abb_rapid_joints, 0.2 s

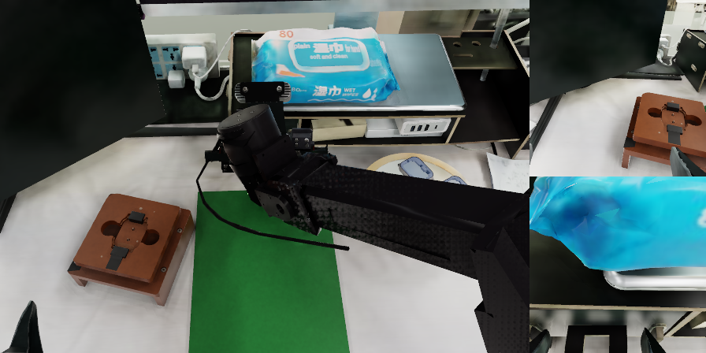R joints 38 133 97 0 34 22, 535 -5 79, 86 -3 -51, -3 -100 1, 55. L joints 0 4 1 -2 2 0, 249 298 146, 99 -4 -12, -4 -100 3, 88. Camera 72 19 604, 59 -3 -80, -5 -100 0
T_ROB_R: MoveAbsJ [37.5,132.7,97.0,-0.4,33.7,22.0], vmax, fine, tool0;
T_ROB_R: g_MoveTo 55.1;
T_ROB_L: MoveAbsJ [-0.3,3.8,0.9,-1.8,2.1,-0.5], vmax, fine, tool0;
T_ROB_L: g_MoveTo 87.8;

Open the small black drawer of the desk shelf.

T_ROB_R: MoveAbsJ [37.5,133.1,97.1,-0.4,33.1,21.7], vmax, fine, tool0;
T_ROB_R: g_MoveTo 27.6;
